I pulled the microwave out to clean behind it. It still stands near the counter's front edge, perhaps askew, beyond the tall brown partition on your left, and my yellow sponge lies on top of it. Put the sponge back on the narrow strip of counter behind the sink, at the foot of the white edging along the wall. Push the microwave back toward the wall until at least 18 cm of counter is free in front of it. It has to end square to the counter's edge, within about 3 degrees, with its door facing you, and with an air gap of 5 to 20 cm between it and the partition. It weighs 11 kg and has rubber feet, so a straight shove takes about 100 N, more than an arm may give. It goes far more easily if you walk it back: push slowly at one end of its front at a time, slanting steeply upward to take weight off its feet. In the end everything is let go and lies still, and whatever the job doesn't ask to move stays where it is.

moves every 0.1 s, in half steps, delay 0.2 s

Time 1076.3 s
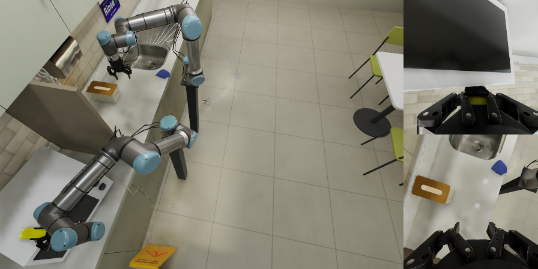C561 R362749493500600500599500512079 L305748256402517497503500400037

L500492500
L500494500
L500496500
L500496500
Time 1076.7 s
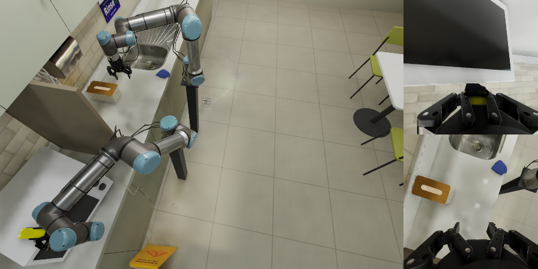C561 R362749493500600500599500512079 L305747256402517497503500400037

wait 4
L510494498497502505490
L521490494493502507490
L531488492492502512490
L541486490490502514490
L545486490487502517490
L547488489485502517490
